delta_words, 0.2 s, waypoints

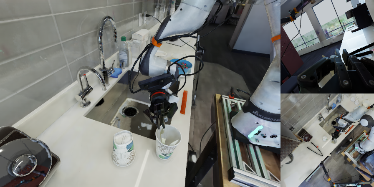R 84 344 291, -10 -13 -99, -91 42 3, 14. Camera 500, 3 61 79, 100 -5 0

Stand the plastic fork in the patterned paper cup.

R down 7 near 1 tipaway 1 cw 1 tipleft 1 open 12
